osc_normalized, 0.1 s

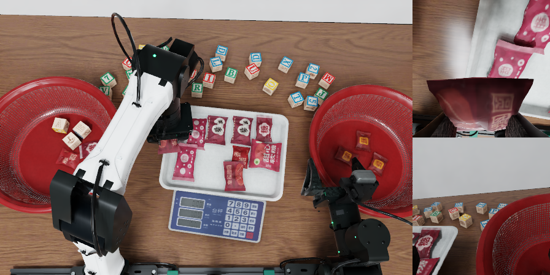R 240 -237 186, 100 6 -7, 5 -100 -9, 100. L 293 123 188, -14 0 -99, 11 -99 -2, 38. Camera 27 70 913, 35 -4 -94, -1 -100 4

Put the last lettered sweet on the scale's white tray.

[0.000, 0.000, 0.000, 0.000, 0.000, 0.000, -1.00, -0.011, -0.137, -0.055, -0.023, 0.027, -0.087, 0.30]
